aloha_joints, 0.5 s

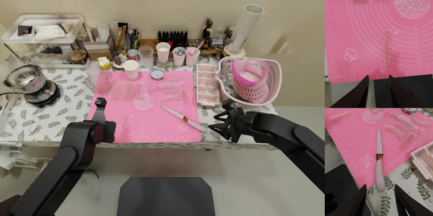R joints 1 41 24 -105 -35 27 39, 440 -167 107, 41 60 -69, 82 -57 -1, 44. L joints -8 -27 -22 117 17 26 -73, 418 222 88, 43 -3 -90, -8 -100 0, 32. Torso joints 37. Base. Camera 219 24 594, 50 0 -87, 0 -100 0
[-0.139, -0.467, -0.389, 2.036, 0.302, 0.451, -1.280, 0.32, 0.016, 0.715, 0.414, -1.834, -0.609, 0.477, 0.678, 0.44, 0.037, 0.000, 0.000, 0.000]

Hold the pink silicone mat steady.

[-0.139, -0.483, -0.395, 2.039, 0.309, 0.476, -1.278, 0.32, 0.016, 0.715, 0.414, -1.834, -0.609, 0.477, 0.678, 0.45, 0.037, 0.000, 0.000, 0.000]
